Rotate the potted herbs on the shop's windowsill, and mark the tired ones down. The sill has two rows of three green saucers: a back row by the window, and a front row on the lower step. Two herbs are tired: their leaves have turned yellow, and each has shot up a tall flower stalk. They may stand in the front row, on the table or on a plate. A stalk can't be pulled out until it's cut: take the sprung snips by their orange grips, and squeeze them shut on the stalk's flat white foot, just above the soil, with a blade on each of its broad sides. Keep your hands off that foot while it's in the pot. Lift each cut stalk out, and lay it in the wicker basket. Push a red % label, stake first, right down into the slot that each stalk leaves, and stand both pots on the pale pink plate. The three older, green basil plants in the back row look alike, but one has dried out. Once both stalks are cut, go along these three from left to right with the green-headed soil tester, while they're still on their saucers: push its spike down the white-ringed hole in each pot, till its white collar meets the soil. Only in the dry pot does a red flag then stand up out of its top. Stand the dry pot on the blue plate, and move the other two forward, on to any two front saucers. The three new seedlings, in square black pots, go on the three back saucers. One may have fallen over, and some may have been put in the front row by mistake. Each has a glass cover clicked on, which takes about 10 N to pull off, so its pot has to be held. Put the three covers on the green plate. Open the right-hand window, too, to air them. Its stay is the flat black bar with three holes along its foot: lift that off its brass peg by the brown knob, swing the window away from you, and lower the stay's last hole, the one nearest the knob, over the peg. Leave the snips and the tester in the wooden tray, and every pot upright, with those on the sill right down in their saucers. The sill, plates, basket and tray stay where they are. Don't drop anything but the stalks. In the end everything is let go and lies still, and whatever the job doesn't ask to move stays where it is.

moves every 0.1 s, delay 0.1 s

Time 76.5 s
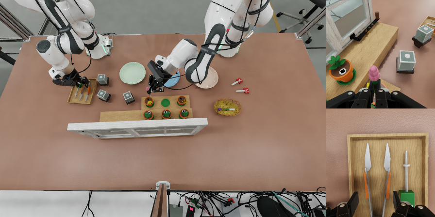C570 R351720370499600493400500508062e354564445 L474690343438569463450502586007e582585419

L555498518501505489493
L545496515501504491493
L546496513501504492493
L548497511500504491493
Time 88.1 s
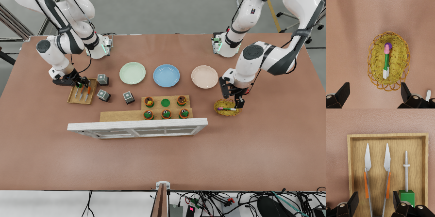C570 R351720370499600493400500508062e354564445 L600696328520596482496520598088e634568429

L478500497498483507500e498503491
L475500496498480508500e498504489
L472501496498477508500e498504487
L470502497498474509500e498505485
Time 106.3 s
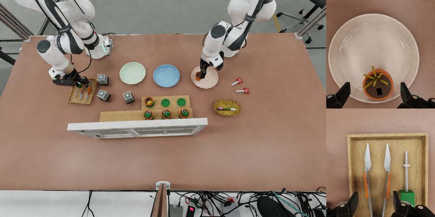C570 R351720370499600493400500508062e354564445 L562715393502600500482500402086e613564454

L495475499500502503500
L495489500501502503500
L495498501502502503500
L495502502503501503500
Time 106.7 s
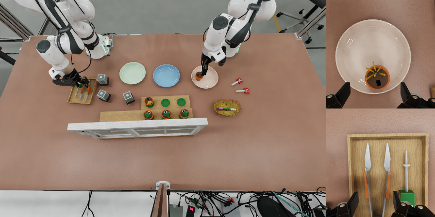C570 R351720370499600493400500508062e354564445 L562707392502600497481498402086e616564464

L495503502503501503500
L495502501502501503500
L496503501
L496503501
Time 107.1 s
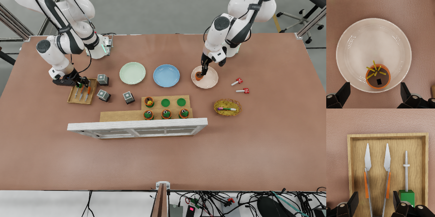C570 R351720370499600493400500508062e354564445 L562706392500600499480499402086e617564464

L497503500
L498503499
L498502499
L498501498
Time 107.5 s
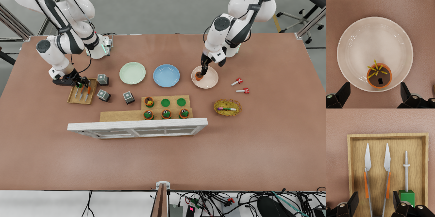C570 R351720370499600493400500508062e354564445 L562707393500600500480500402086e617564464

L498500497
L498500498
L498500498
hold
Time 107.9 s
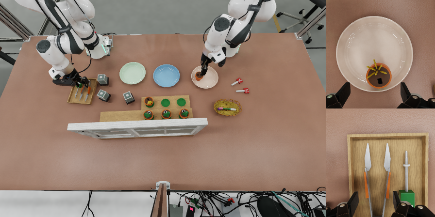C570 R351720370499600493400500508062e354564445 L561707393499600500480499402086e617564463

hold
L496498499501501500500e499500497
L488496496501503500500e498500493
L476492493501507501500e496499485
L463489489502511502500e493499476
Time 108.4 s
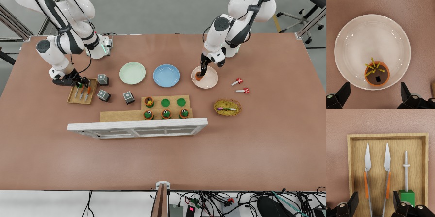C570 R351720370499600493400500508062e354564445 L559707392498600499478499402086e616564462

L450485485502515502500e490500467
L441483480503518501500e485502458
L434482475503520500500e480504450
L428483470502522500500e474508444
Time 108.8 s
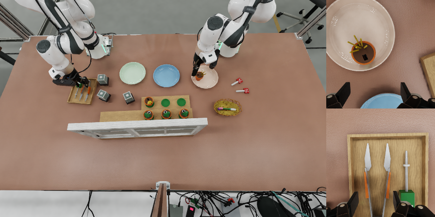C570 R351720370499600493400500508062e354564445 L544701387493600499465497406086e614564455

L425486464501524499500e467513441
L424490460500525498500e461518441
L424494456498525496500e455523442
L425497452496525495500e451529446
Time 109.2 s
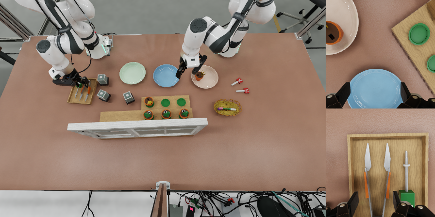C570 R351720370499600493400500508062e354564445 L521696378491600501444495418086e606567440

L427501450494525493500e447534451
L431505450493525492500e444539458
L434507450491524491500e443543465
L439509451489522490500e444545472
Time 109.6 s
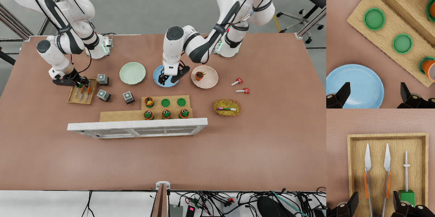C570 R351720370499600493400500508062e354564445 L500697365494600497424493435086e592576427

L443509454488521489500e446547478
L448507457487520488500e449547485
L453505461487518488500e454546490
L459503465487516489500e459543495
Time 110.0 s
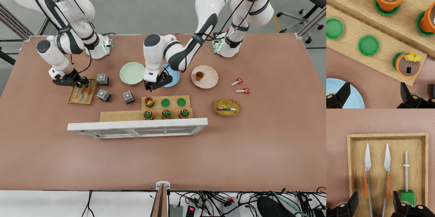C570 R351720370499600493400500508062e354564445 L483702353500599487411494454086e577589420

L464500470487514490500e465539498
L471497474488511491500e472533500
L479494479490509492500e479526501
L487491483492505494500e486518501
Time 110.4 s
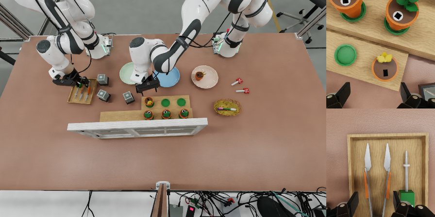C570 R351720370499600493400500508062e354564445 L472705347505597476405497469086e566599419

L495489486494503496500e493510500
L500488488496501497500
L504487490497500497500
L505487491497499497500
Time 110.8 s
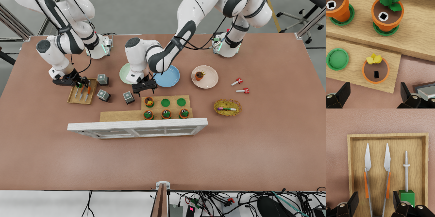C570 R351720370499600493400500508062e354564445 L468706346506596473404498473086e563604420

L505488492497499497500
L505489492497499497500
L503490494498499498500
L502494496
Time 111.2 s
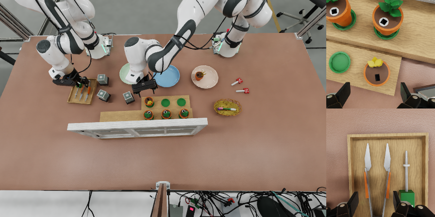C570 R351720370499600493400500508062e354564445 L469704344507596472404500473086e563604420

L501497498
hold
hold
hold
